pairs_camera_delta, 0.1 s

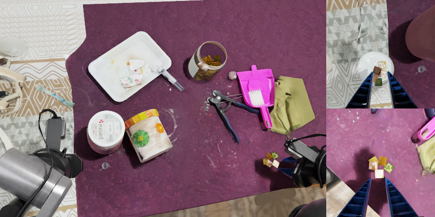R 373 176 889, -38 14 91, 53 -78 34, 28. L -267 145 763, -18 4 98, 98 -2 18, 28. Camera 859, 17 -30 -94

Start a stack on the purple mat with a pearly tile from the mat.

R: position x=-2 y=+0 z=+6 rotation rx=+0.2 ry=-0.1 rz=+0.0 grip=-1 | L: position x=+0 y=+0 z=+0 rotation rx=+0.0 ry=+0.0 rz=+0.1 grip=-1
